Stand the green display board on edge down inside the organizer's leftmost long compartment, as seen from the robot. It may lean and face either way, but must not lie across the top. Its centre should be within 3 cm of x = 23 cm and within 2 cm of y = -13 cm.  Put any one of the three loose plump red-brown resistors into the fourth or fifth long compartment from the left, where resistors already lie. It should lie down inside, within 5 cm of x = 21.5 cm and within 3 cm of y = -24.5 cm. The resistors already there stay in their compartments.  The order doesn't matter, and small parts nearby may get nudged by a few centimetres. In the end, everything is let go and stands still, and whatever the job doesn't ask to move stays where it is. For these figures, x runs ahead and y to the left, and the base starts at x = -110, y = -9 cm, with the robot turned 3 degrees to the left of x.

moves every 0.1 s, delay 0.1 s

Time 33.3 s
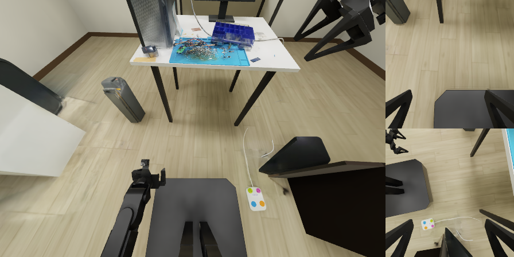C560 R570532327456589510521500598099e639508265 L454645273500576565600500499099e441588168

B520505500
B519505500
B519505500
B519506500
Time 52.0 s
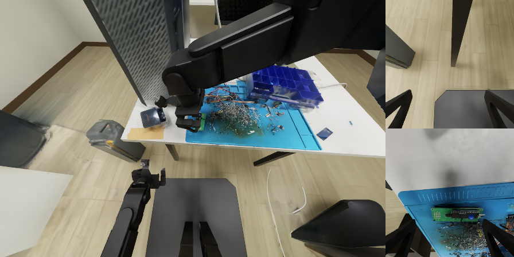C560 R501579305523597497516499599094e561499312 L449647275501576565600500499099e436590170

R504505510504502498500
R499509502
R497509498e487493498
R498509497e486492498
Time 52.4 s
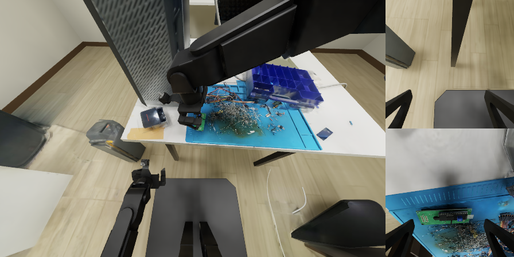C560 R503581308523597499520496598096e559494311 L449647275501576565600500499099e436590170

R500506500
R498506501
R499509501
R498508500
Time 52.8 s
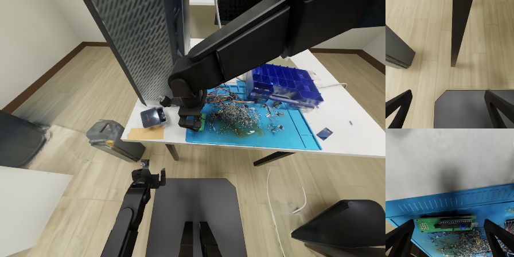C560 R503583308524597500520495598096e557492310 L449647275501576565600500499099e436590170

R497507498
R497506498
R497504499
R497504499
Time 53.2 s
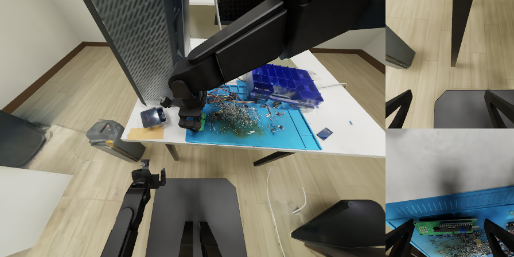C560 R503585308524597499520496598097e556493311 L449647275501576565600500499099e436590170

R497504499
R497504499
R498504499
R498504499
R498504499
R498504499
R498504499
R498504499
R498504499
R498504499500499500471
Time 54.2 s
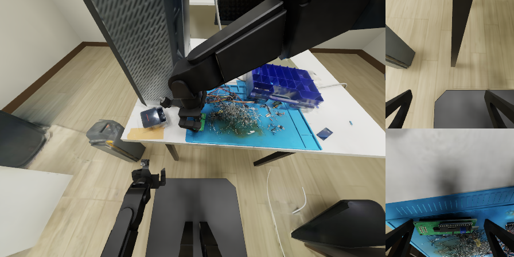C560 R503584308524597500520495598097e556493311 L449647275501576565600500499099e436590170

R498504499500499500471
R500503502500501500484
R501503504501502501490
R501503504501502501490
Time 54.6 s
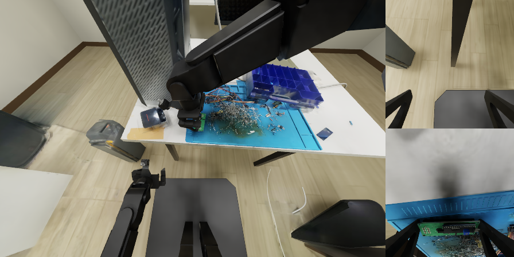C560 R502585307525597499518496598079e555493311 L449647275501576565600500499099e436590170

R501503504500501501490
R501503503
R501503503
R500503503
R500503503
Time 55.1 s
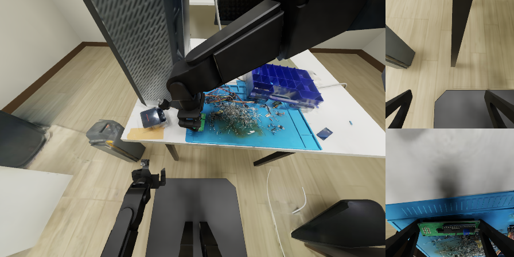C560 R502585307524597499517496598079e557492310 L449647275501576565600500499099e436590170

R506481503502502507490
R512459504504503514490
R523453509505502518490
R527460513505500519490
R530474512503500518490
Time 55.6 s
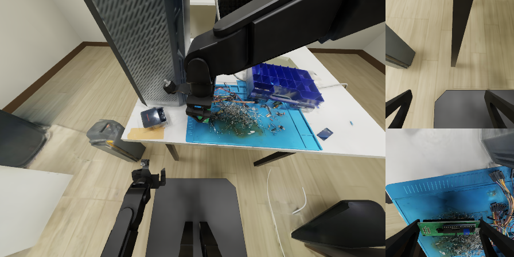C560 R507573311506600504521495598079e573487306 L449647275501576565600500499099e436590170

R530478512503501517490
R521482509503501512490
R520481510504501512490
R521478512505499515490
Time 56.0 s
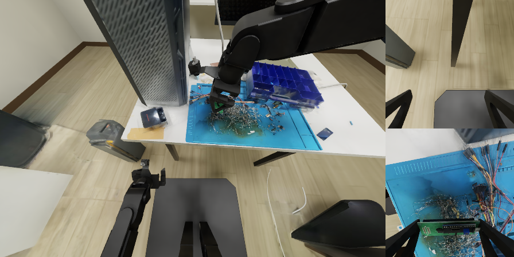C560 R518567315485599507522497597079e596488298 L449647275501576565600500498099e436590170

R522480511503502512490
R524480516504503512490
R521478516505500516490
R522481518504503512490e534513475
